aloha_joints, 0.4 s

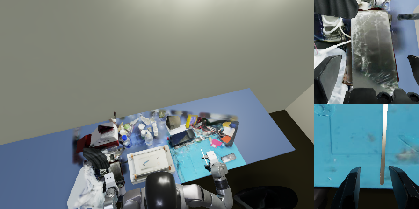R joints 7 -53 -26 -30 14 90 51, 176 -303 55, 33 11 -94, 21 -98 -5, 34. L joints 39 23 53 -58 -61 70 1, 133 274 73, 69 10 -72, 16 -99 2, 81. Camera -87 11 1150, 56 -2 -82, -6 -100 -2
[0.676, 0.405, 0.925, -1.017, -1.066, 1.223, 0.025, 1.00, 0.122, -0.919, -0.448, -0.529, 0.250, 1.575, 0.895, 0.42]

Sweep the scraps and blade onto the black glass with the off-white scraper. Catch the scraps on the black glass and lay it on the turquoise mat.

[0.680, 0.371, 0.870, -1.025, -1.064, 1.204, 0.092, 1.00, 0.076, -0.936, -0.382, -0.471, 0.237, 1.584, 0.864, 0.41]
